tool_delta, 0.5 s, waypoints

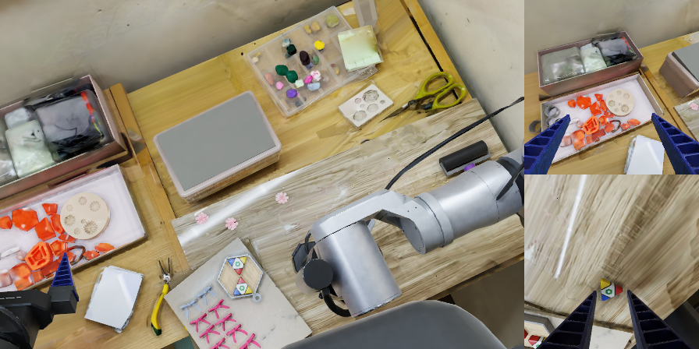R 101 938 30, 0 100 0, 84 0 -54, 41. L -337 787 52, -5 60 80, 100 -1 7, 103. Camera 957, 0 97 22, 100 0 0

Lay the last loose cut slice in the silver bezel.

R500500503500500500482
